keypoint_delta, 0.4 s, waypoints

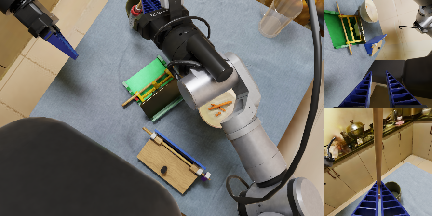R -41 628 372, -50 28 82, 86 24 44, 7. L -212 661 245, 69 44 -57, 18 -87 -47, 30. Camera 904, 0 99 17, 100 0 0

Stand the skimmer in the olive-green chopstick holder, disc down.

R502511524502475508490462505 L500500500501496498499504502
